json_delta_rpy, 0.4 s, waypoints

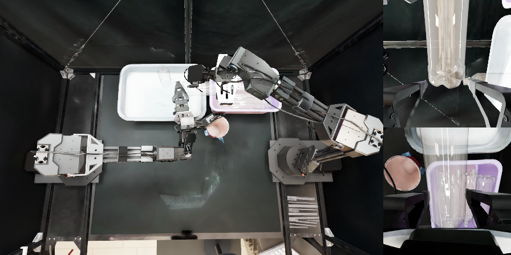R 243 -121 255, 8 -1 -100, 100 -2 8, 49. L 240 28 262, 100 5 0, 0 1 -100, 66. Camera -2 0 857, 18 -3 -98, 0 -100 3

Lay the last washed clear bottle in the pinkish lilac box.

{"right": {"position": {"x": 39.0, "y": -118.8, "z": -36.2}, "rotation": {"roll": 0.1, "pitch": 4.1, "yaw": 0.3}, "grip": 0.38}, "left": {"position": {"x": 0.0, "y": 67.5, "z": 8.5}, "rotation": {"roll": 0.1, "pitch": 0.0, "yaw": 0.2}, "grip": 0.99}}
